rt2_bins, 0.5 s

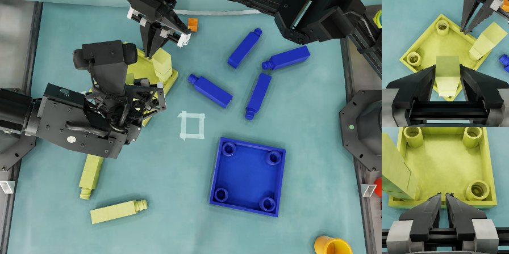R 194 104 44, -63 38 -67, 51 86 1, 5. L 68 132 144, 66 10 -74, 14 -99 0, 30. Camera -131 7 668, 21 -1 -98, 0 -100 1

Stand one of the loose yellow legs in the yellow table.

0 128 128 128 128 128 128 238 128 128 119 128 128 128 191
